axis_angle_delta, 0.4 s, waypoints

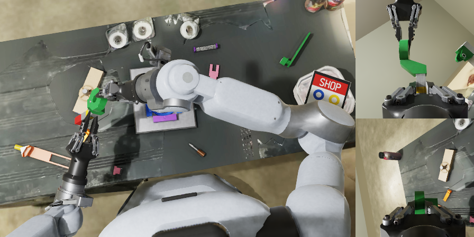R 392 149 358, 17 65 -74, -21 -71 -67, 20. L 367 191 267, 88 -43 18, -22 -71 -67, 20. Camera 118 1 1500, 16 -3 -99, -18 -98 0

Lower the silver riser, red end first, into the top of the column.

right position: -0.1 0.1 0.0; rotation: -0.58 -0.21 -0.79 0.1; gripper: 0.0
left position: 0.0 0.0 0.0; rotation: -0.86 -0.21 0.47 0.1; gripper: 3.5
